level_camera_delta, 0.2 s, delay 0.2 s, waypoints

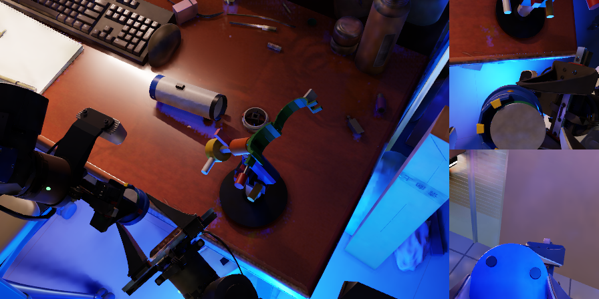R -147 658 258, -66 -33 67, -75 19 -64, 56. L -171 615 265, 51 85 17, 75 -34 -57, 75. Camera 879, -3 88 48, 100 3 0

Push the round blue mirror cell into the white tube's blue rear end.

R500501500500500500460 L502505502500501499501
